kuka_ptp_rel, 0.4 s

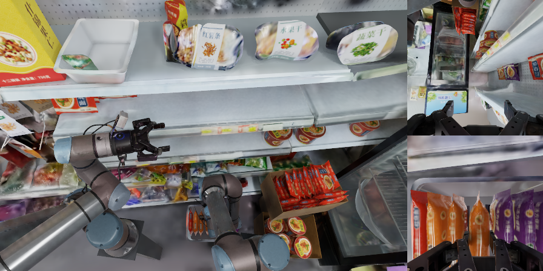R joints 107 33 79 -202 -90 191, 254 -86 267, -1 0 -100, 11 -99 0, 38. L joints 57 -129 144 -185 -124 6, 280 102 1415, 37 -92 -14, 93 38 0, 87. Camera -89 -44 2042, 52 4 -85, 11 -99 3

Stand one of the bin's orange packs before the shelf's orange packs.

R: PTP_REL {A1 0.31, A2 -9.08, A3 17.12, A4 -8.10, A5 0.03, A6 0.30}
R: GRIP(0.0)
